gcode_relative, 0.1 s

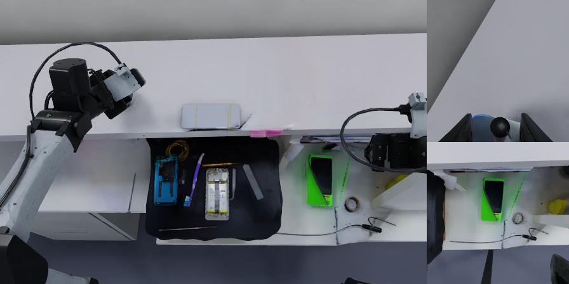R 275 -354 465, 45 2 -89, -1 -100 -2, 98. L 487 232 425, 81 -29 -51, -58 -55 -60, 37. Camera 13 -7 1014, 46 3 -89, 1 -100 -2

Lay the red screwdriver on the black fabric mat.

T2 G91 G1 X0.0 Y0.0 Z0.0 A0.0 B0.0 C0.0 S36.8
